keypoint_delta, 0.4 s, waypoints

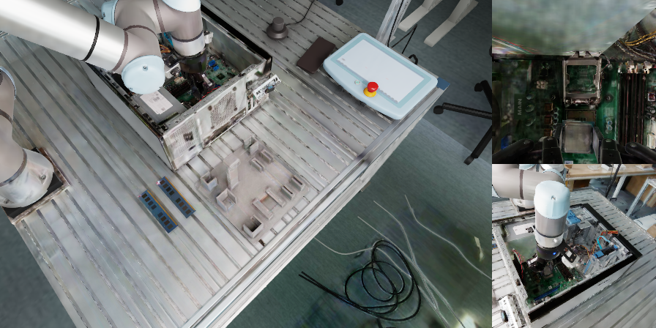R -134 706 594, 0 100 0, -68 0 73, 37. Camera 763, 0 89 46, 100 0 0

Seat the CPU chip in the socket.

R496508499474500528524500474
